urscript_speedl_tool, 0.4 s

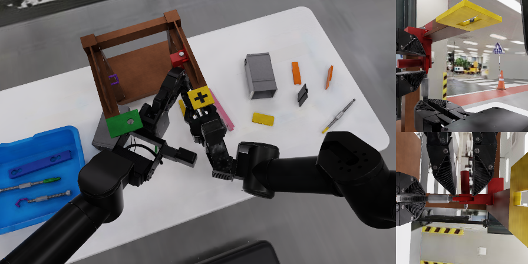R -26 674 386, -35 1 93, 93 -4 35, 8. L -47 597 371, 41 -1 91, 2 100 0, 22. Camera 817, 0 94 35, 100 0 0

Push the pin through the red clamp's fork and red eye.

speedl(in_tool([0.000, 0.000, 0.000, 0.00, 0.00, 0.00]), a=5) # right
rq_move(204) # right
speedl(in_tool([0.003, 0.001, 0.000, 0.00, 0.01, 0.00]), a=5) # left
rq_move(199) # left
